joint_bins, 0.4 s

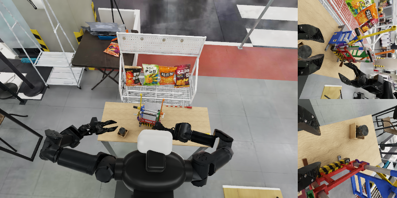R joints -52 -53 84 -123 -60 37 -10, 356 7 85, 31 64 -70, 90 -43 1, 69. L joints 52 105 -5 -100 67 -42 -30, 369 273 192, 38 -82 -43, -91 -42 0, 34. Camera -125 42 1408, 52 -1 -85, 2 -100 3

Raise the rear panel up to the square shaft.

127 101 131 125 142 115 156 190 128 128 128 128 128 128 128 92
